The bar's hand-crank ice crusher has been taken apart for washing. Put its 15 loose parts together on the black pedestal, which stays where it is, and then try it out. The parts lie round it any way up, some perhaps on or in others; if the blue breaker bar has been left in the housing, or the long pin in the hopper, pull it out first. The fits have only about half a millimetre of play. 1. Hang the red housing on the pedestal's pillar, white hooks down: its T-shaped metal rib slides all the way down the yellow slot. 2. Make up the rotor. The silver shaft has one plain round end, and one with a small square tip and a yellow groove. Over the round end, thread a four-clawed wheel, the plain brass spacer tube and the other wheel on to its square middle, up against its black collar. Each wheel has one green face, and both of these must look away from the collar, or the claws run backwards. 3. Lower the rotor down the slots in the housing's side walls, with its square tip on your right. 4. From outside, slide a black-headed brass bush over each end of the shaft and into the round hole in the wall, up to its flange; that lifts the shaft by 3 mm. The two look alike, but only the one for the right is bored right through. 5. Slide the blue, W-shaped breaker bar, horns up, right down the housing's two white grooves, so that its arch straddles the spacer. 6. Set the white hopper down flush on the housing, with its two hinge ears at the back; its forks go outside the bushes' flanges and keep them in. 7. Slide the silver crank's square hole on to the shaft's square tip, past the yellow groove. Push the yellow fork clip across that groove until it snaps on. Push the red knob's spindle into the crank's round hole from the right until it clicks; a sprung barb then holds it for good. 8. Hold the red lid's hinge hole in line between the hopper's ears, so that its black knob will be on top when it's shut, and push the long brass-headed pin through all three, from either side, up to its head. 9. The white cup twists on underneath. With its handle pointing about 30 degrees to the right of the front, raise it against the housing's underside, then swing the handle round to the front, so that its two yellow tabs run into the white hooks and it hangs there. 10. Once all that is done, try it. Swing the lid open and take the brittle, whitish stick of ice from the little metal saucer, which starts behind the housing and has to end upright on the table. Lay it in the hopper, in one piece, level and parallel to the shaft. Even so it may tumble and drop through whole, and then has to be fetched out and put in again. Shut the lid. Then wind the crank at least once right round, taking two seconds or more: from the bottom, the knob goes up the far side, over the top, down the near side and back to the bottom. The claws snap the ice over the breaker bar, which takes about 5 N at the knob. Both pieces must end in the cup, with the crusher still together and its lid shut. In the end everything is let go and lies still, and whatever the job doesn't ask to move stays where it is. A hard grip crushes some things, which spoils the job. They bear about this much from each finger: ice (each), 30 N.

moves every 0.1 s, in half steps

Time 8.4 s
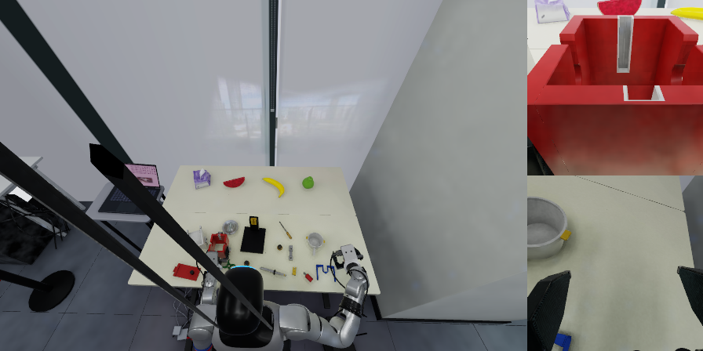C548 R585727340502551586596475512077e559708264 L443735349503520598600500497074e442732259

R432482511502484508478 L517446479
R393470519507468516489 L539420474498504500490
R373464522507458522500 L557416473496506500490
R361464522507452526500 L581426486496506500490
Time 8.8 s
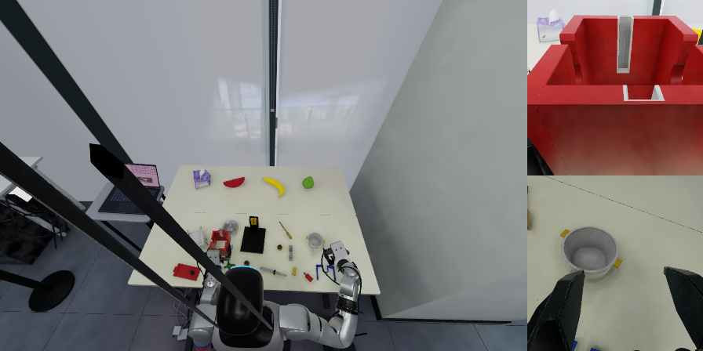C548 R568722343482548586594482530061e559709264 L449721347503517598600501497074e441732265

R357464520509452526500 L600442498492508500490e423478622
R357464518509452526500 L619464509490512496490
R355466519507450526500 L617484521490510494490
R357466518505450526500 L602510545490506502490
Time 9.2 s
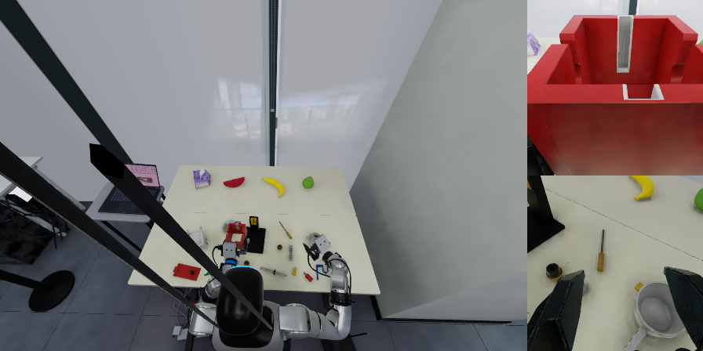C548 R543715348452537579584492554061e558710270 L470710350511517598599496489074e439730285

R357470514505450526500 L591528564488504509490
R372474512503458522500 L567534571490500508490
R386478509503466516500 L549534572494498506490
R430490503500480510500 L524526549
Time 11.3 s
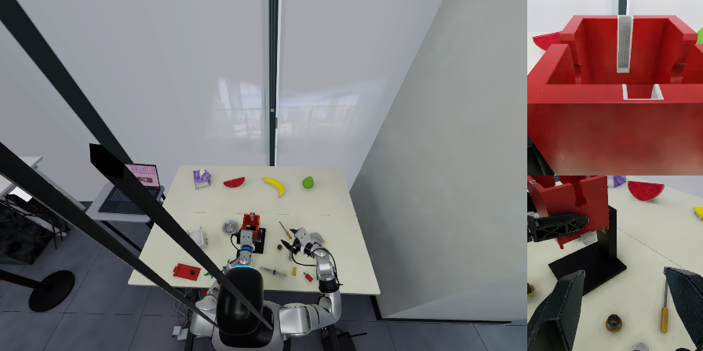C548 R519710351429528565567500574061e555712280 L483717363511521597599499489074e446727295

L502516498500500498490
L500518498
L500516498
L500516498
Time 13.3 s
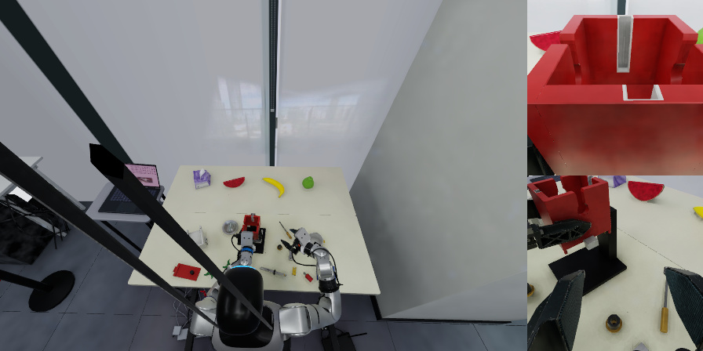C548 R519710351429528565567500574061e555712280 L483719363512519597599498488074e446728293

L500494494494500502490
L498498496
hold
hold
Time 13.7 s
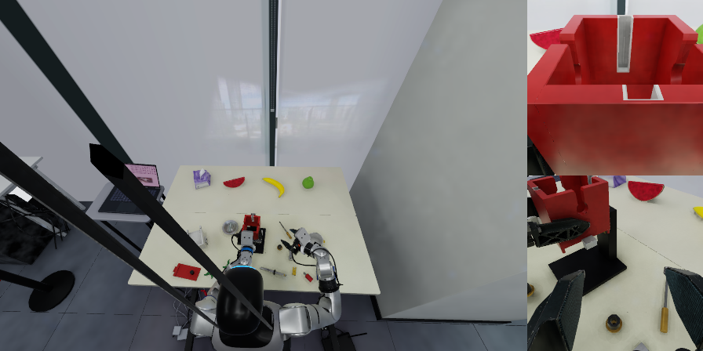C548 R519710351429528565567500574061e555712280 L483718363512521597599499488074e446727294

hold
hold
hold
hold
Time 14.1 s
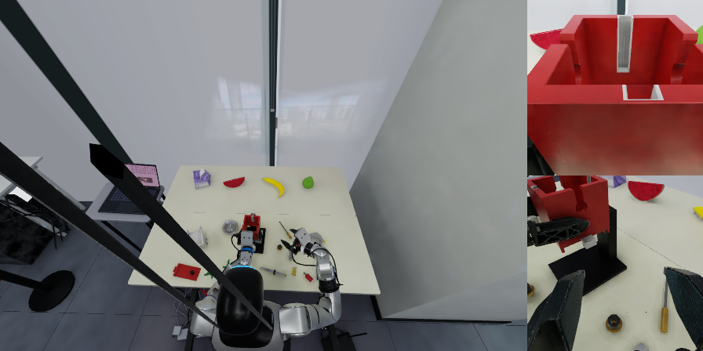C548 R519710351429528565567500574061e555712280 L483718363512521597599499488074e446727294

hold
L498504500
L498508500
L500510500
L502512500
L502516500
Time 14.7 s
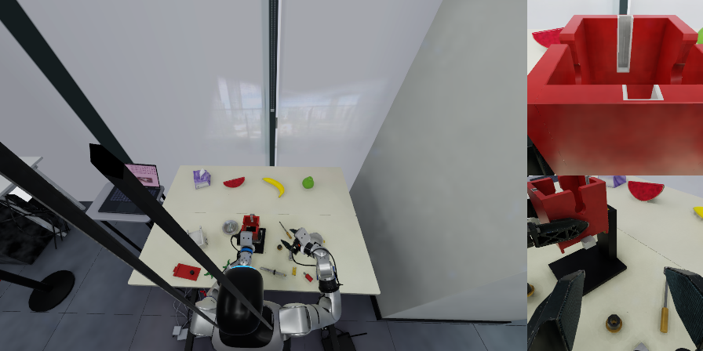C548 R519710351429528565567500574061e555712280 L483719363511520597599498490074e446728293

L502522500
L502520500
L504526500494500504490
L504530498494500504490
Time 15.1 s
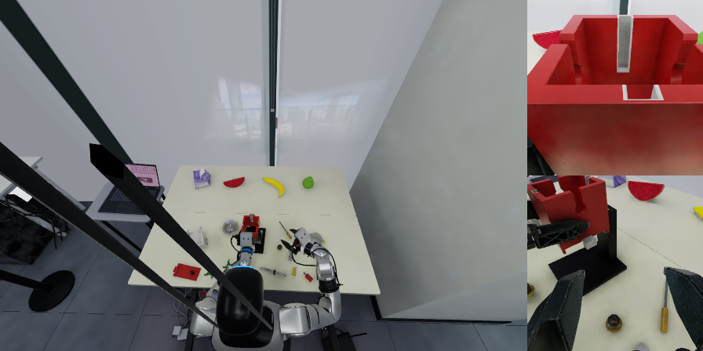C548 R519710351429528565567500574061e555712280 L483719363510518598599496490074e445728292

L500500500500500500490
L500500500500500500490
hold
hold
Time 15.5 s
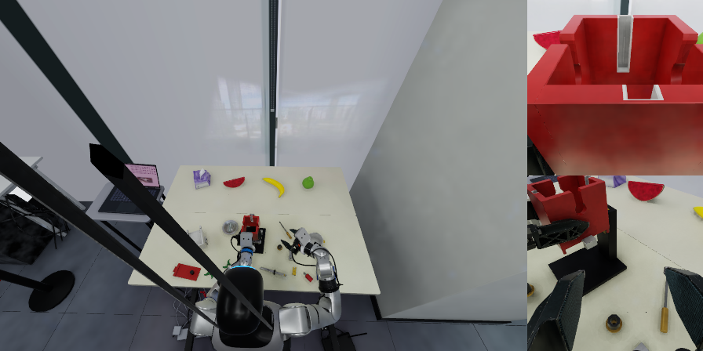C548 R519710351429528565567500574061e555712280 L483719363510518598599496490074e446728292

hold
L502500502498500502490
L504496502496502504490
L506494502494502506490
L508494500494504506490
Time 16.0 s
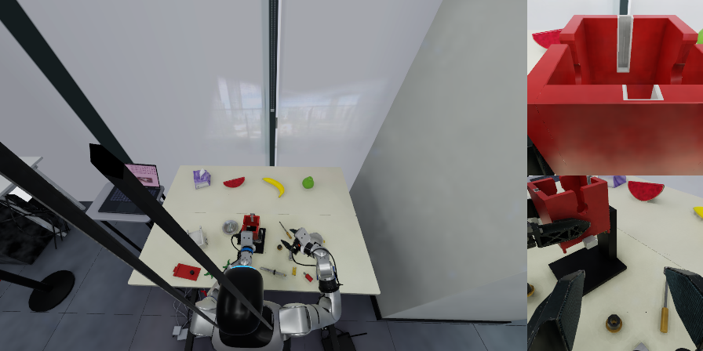C548 R519710351429528565567500574061e555712280 L483719363511520597599498490074e446728293

L506494500
L504494500
L502496500
L502496500
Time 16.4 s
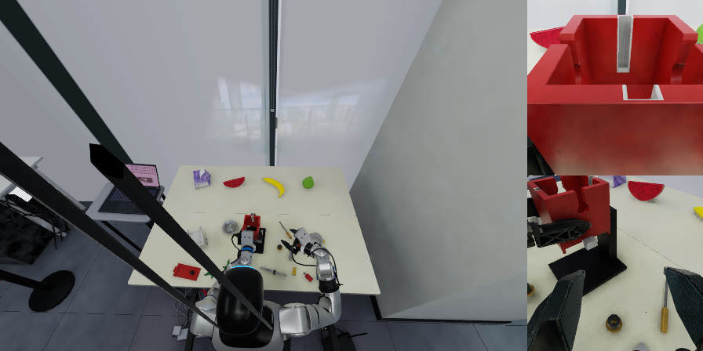C548 R519710351429528565567500574061e555712280 L483719363511522597599499489074e447727294

L502494500
L502494500
L502496500
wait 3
L500502500
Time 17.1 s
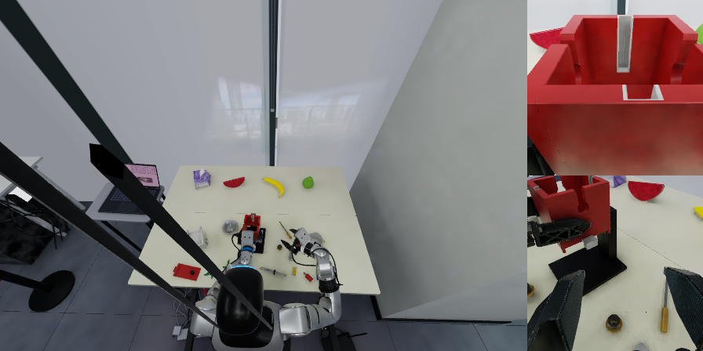C548 R519710351429528565567500574061e555712280 L484718363511521597599499489074e447727294

L500506500
L500510500500500500490
L500516500
L500522500
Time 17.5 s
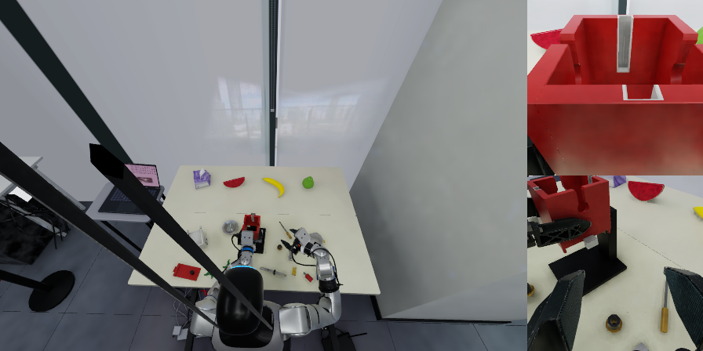C548 R519710351429528565567500574061e555712280 L484719363511520597599498489074e447727294

L500524500500500500490
L500522500
L500526498
L500532498494500504490
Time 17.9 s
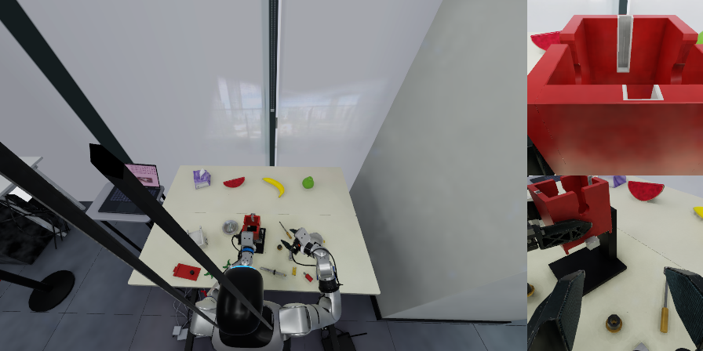C548 R519710351429528565567500574061e555712280 L484719364511517598599496490074e446728293

L500534498494500506490
L500538498492502506490
L500500500500500500490
hold
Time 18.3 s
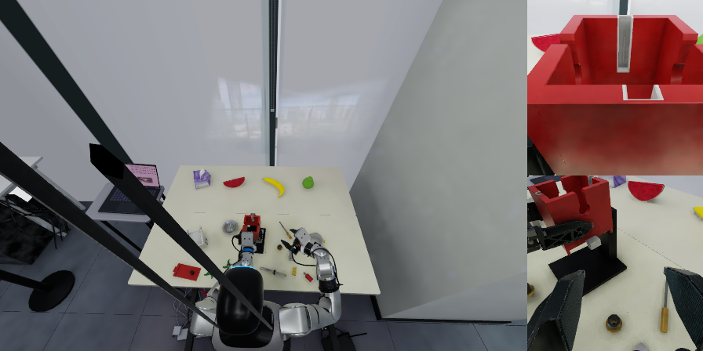C548 R519710351429528565567500574061e555712280 L484719364510516598599496490074e446728293

hold
hold
hold
L498506498
L496508498
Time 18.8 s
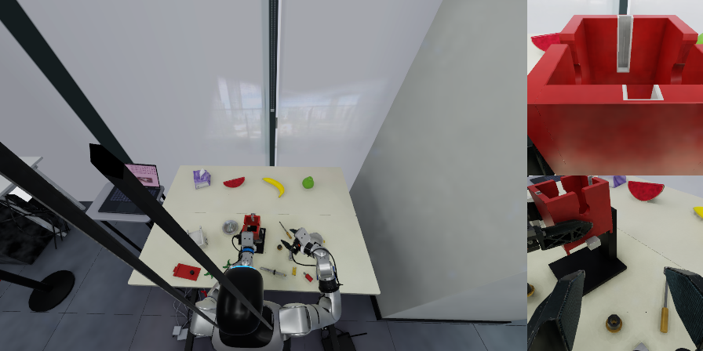C548 R519710351429528565567500574061e555712280 L484719364510516598599496490074e446728293

L494506498
L494506496
L496506496
L498506498
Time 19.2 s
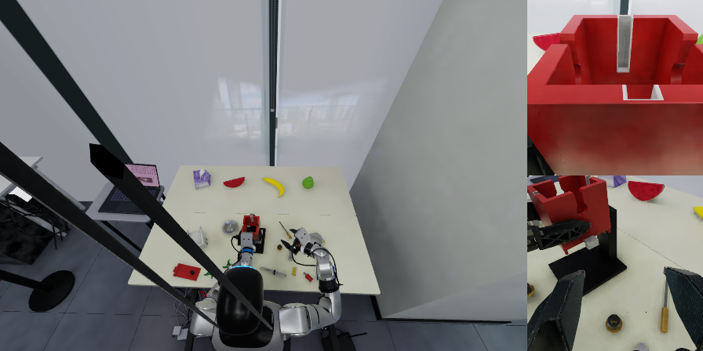C548 R519710351429528565567500574061e555712280 L483719363510516598599496490074e446728292

L498506500
L498506500
L498506500
L498506500
L498506500
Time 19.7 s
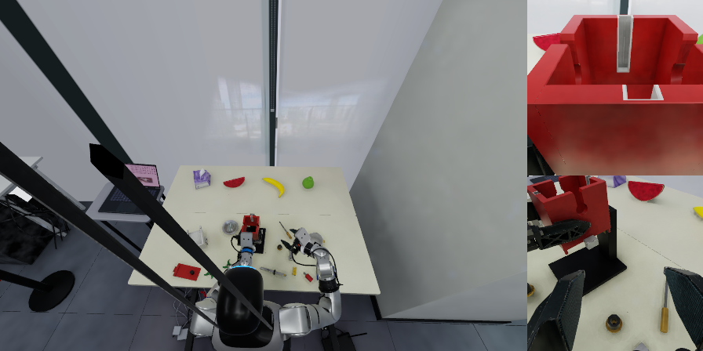C548 R519710351429528565567500574061e555712280 L483719363510516598599496490074e445728292

L498506498
L498506498
L500506500
L500504500
L500504500
L500504500
L500504500
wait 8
L500506500
L502512500
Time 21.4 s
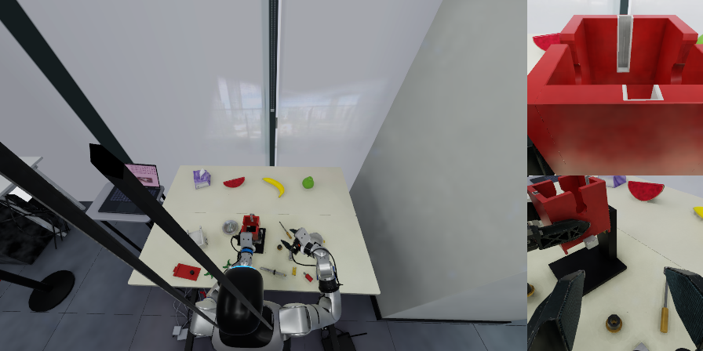C548 R519710351429528565567500574061e555712280 L483719363510515598599496490074e445728292

L502520500
L502526500
L502530498
L502536498
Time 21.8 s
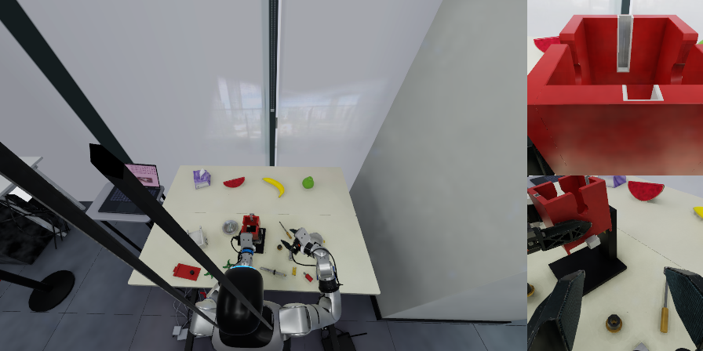C548 R519710351429528565567500574061e555712280 L483720364510512599599494491074e445729291

L502542498494502502490
L502548498492502504490
L502552496490502506490
L502556494488502507490
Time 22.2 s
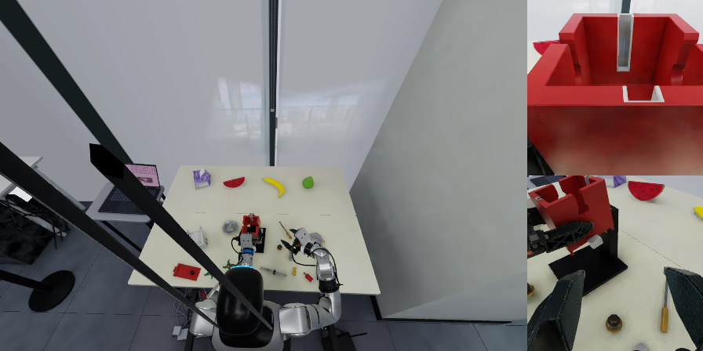C548 R519710351429528565567500574061e555712280 L483720365510508599599492491074e445729290

L502556494486502507490
L500558494486502509490
L500562494484502509490
L500564492482502509490
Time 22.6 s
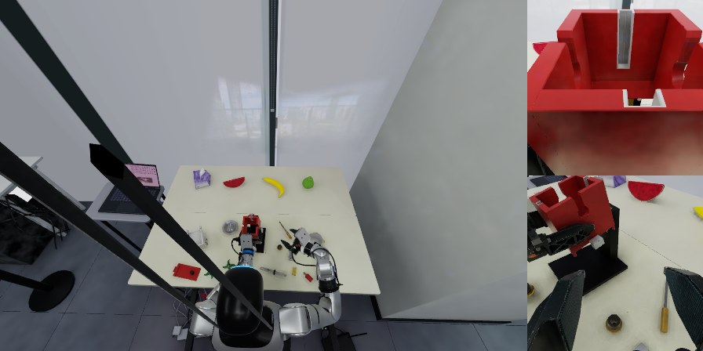C548 R519710351429528565567500574061e555712280 L483722365510506599599491491074e445730289

L500562492482502509490
L500554490482502509490
L500554492482502511490
L500542492486502509490
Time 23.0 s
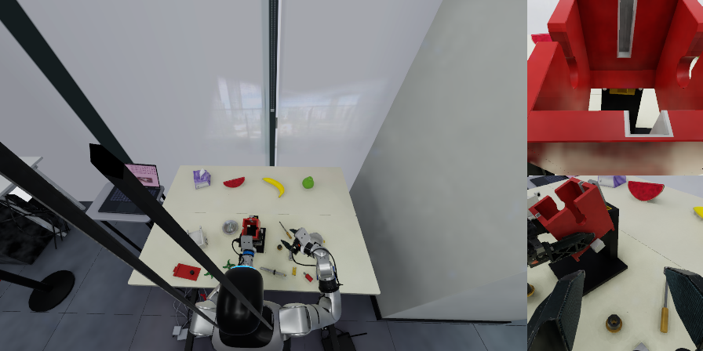C548 R519710351429528565567500574061e555712280 L483725365510509599599492491074e445730288

L500538492486502509490
L500538492486502509490
L500536494488502507490
L502534492488504507490
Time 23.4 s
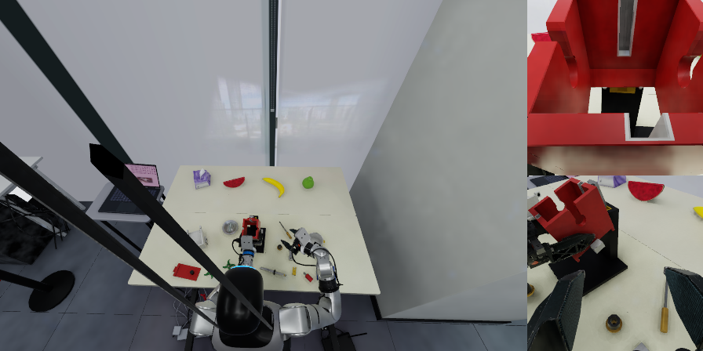C548 R519710351429528565567500574061e555712280 L483725365510510599599493491074e445730289

L502534494488502507490
L502534494488502507490
L502534494488502507490
L500534494488502507490
L502528494476502509490
L502524494466504512490
L504522494457504514490
L504520492457504514490
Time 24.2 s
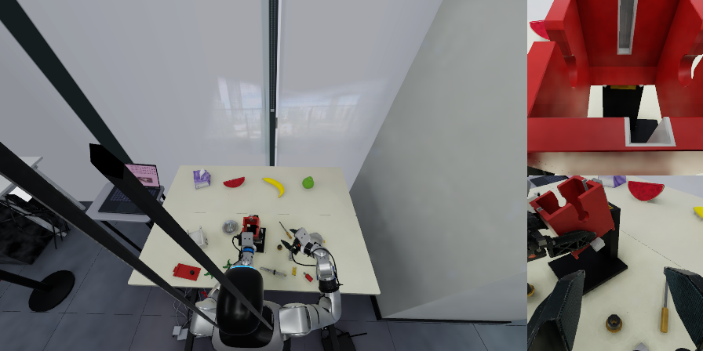C548 R519710351429528565567500574061e555712280 L483724365509523597600496492074e447728292

L504518490457504514490
L506518490457506514490
L506522490468506509490
L504524490480506507490
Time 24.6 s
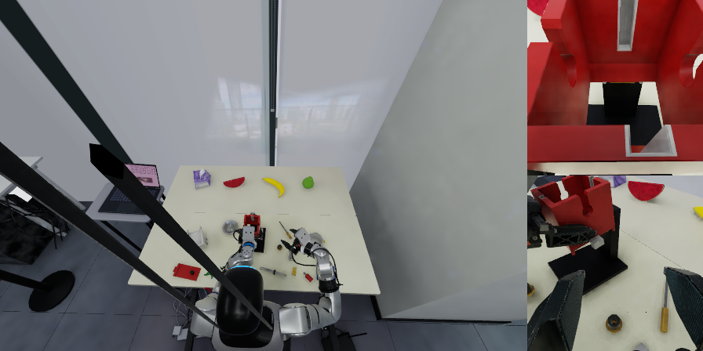C548 R519710351429528565567500574061e555712280 L483723365508540591600499492074e452725298

L502524492488504505490
L502524492490504504490
L504522492492504504490
L502522494492504504490
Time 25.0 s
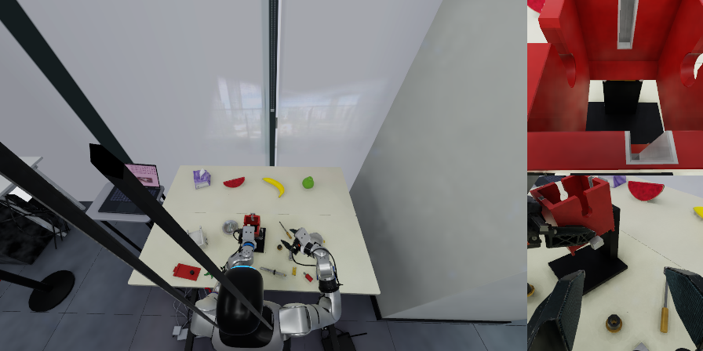C548 R519710351429528565567500574061e555712280 L483724364508541591600500492074e453725298

L502522494492504502490
L504520494492504502490
L504520494494504502490
L504526492490502502490
L504532492486502503490
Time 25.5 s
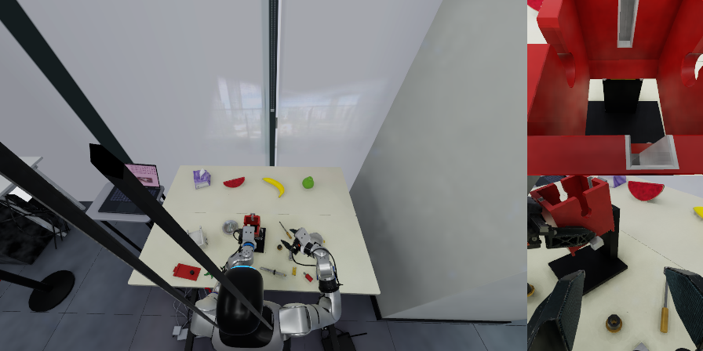C548 R519710351429528565567500574061e555712280 L483724364508542590600499492074e453725298

L504532492486504503490
L504538492484504505490
L504540492482504505490
L504542492482504505490
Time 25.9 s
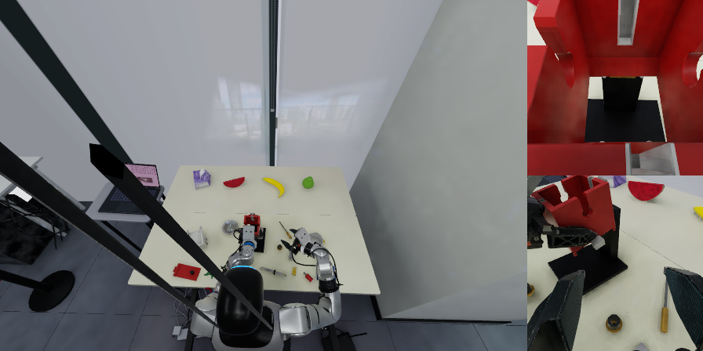C548 R519710351429528565567500574061e555712280 L484725365507544590600498493074e454725298

L503548488480506505490
L503554486478506507490
L500500500500500500490
hold
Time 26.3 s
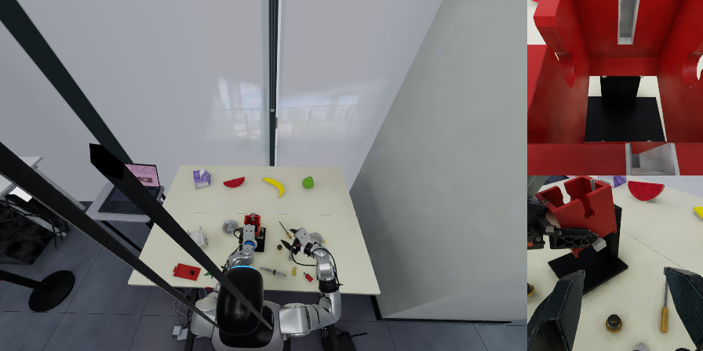C548 R519710351429528565567500574061e555712280 L484726365508546588600498492074e454724299

L500502498
L500504498
L500508500
L500508502
L500516502
L502520502
L502526500
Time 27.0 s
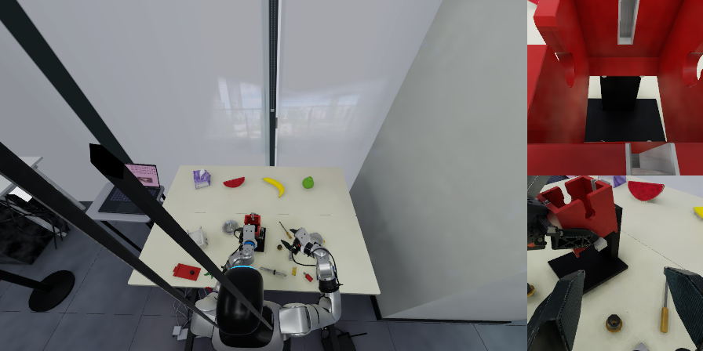C548 R519710351429528565567500574061e555712280 L484726365508544589600498492074e453725298

L502534498
L502538496494502500490
L502542494492502502490
L500544492490502502490
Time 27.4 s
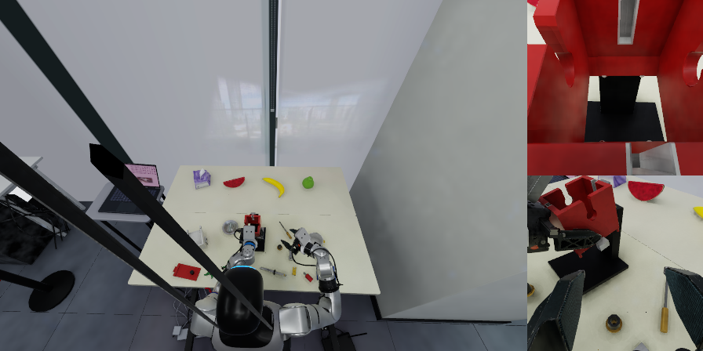C548 R519710351429528565567500574061e555712280 L484726366508541591600496493074e453725298

L500548492490504504490
L500552492488504505490
L500554490486504507490
L500554490486504507490
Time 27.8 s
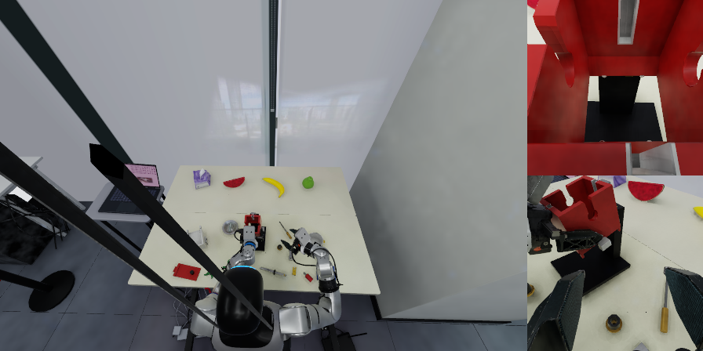C548 R519710351429528565567500574061e555712280 L485726367508539592600495493074e452726297

L497552488484504507490
L497552488484504507490
L497552486482504509490
L497552488482504509490
L497552488482504509490
L497552488482504509490
L497552486482504509490
L497548486478504509490
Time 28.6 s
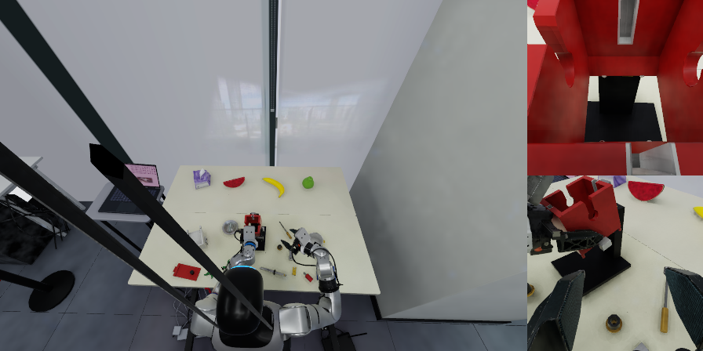C548 R519710351429528565567500574061e555712280 L485726367508539592600495493074e452725297

L497542488474504509490
L495540486470504511490
L495538484468504511490
L497534484470504511490
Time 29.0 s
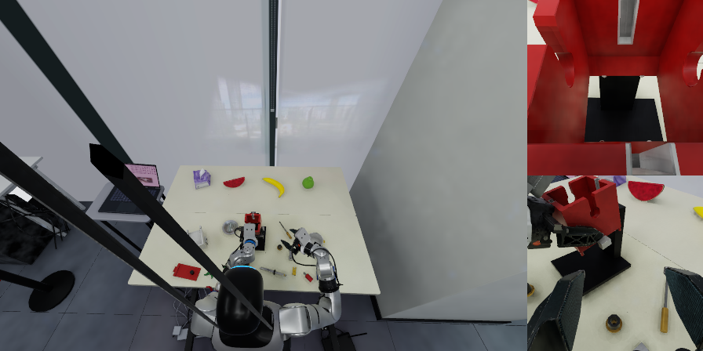C548 R519710351429528565567500574061e555712280 L485726367508546588600496493074e455724300

L497532486470504509490
L497530486472504509490
L497526488472502509490
L497524488474502509490
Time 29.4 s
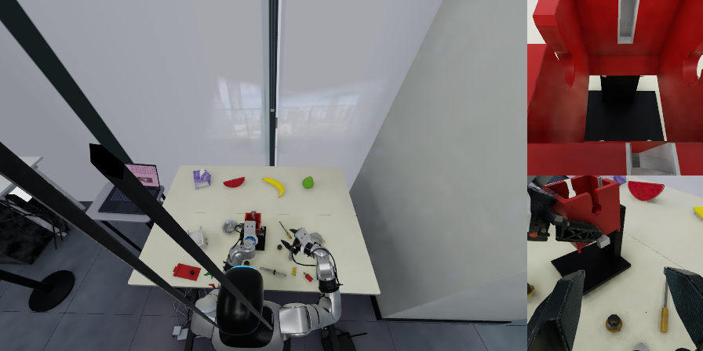C548 R519710351429528565567500574061e555712280 L485725366506555583600498494074e459721303

L500522490474502507490
L500524490480502505490
L498522492488502503490
L500520492492502502490
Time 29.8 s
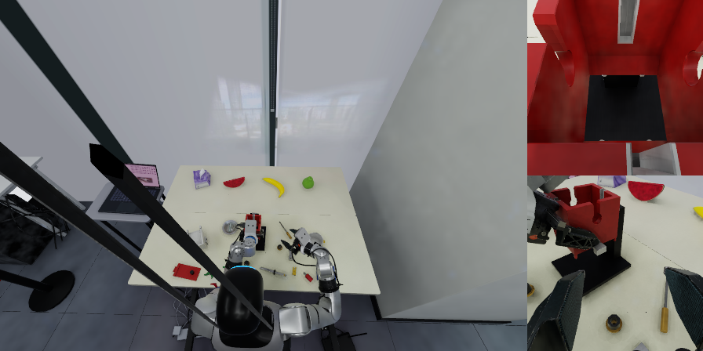C548 R519710351429528565567500574061e555712280 L484728365505564577600501493074e461719304

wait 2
L502506500
L504512500
L504512500
L504516498500500498490
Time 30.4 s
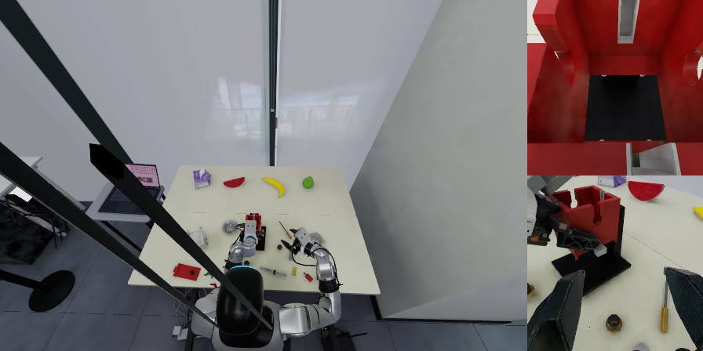C548 R519710351429528565567500574061e555712280 L484729365505564577600500493074e460720303

L504518498
L504514498
L502516498e482506499
L502518500e480506497
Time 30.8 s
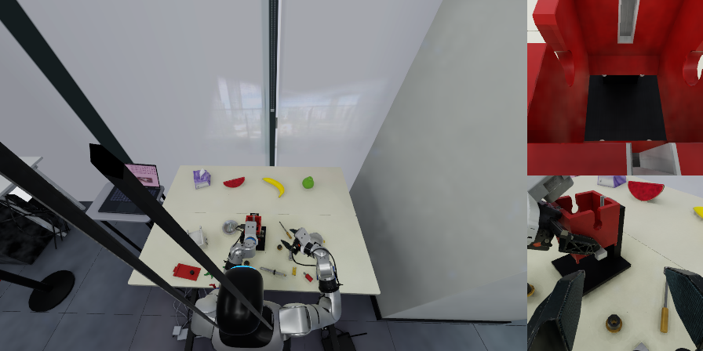C548 R519710351429528565567500574061e555712280 L484731365505564577600500493074e459721302

L508514498
L506512498502500498490
L504514498
L504512498
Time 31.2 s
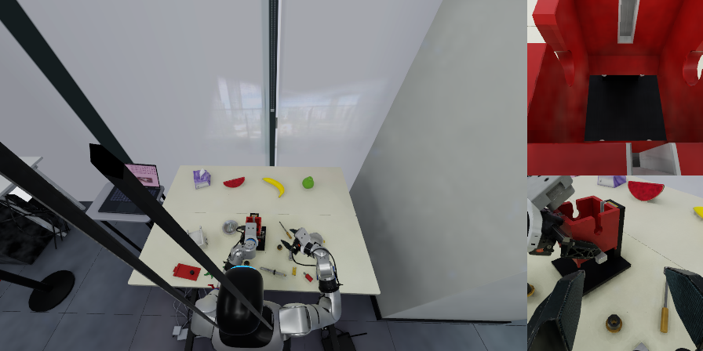C548 R519710351429528565567500574061e555712280 L484733365505563578600500494074e457721302

L504508500
L504506498
L500500500500500500490
hold
L500500498
L498498498
